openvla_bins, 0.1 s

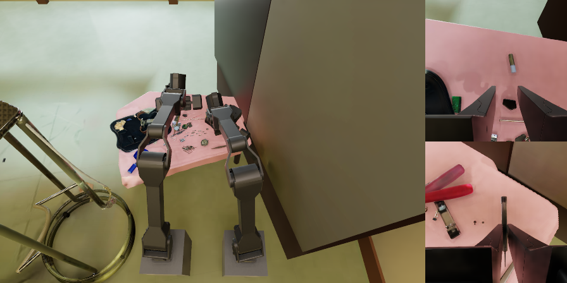R 78 -45 978, 32 11 94, 77 54 -33, 4. L -140 -163 1025, -6 -13 99, 100 -9 5, 22. Camera 873, -1 -51 -86

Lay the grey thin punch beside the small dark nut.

128 128 128 128 128 128 0 131 123 132 129 126 127 65
